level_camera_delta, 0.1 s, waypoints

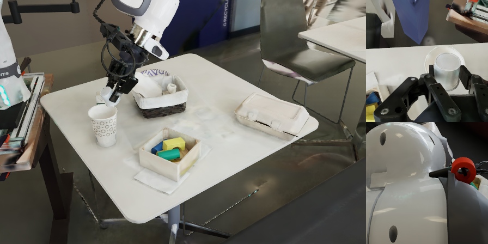R -211 514 888, -52 81 -28, -52 -4 85, 45. Camera 684, 0 57 82, 100 -1 0

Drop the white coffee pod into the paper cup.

R478494498492504506460
